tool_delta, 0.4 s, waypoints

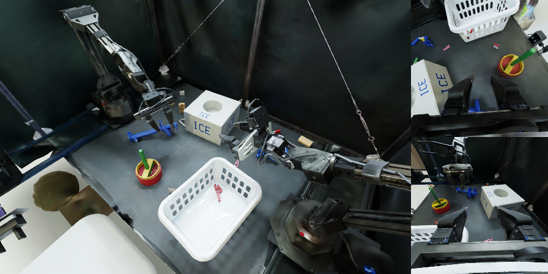R 76 457 455, -67 24 70, 72 -5 70, 61. L -142 520 515, 44 73 -52, -83 12 -54, 34. Camera 654, 0 73 68, 100 0 0

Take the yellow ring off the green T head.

L484552507456494532499
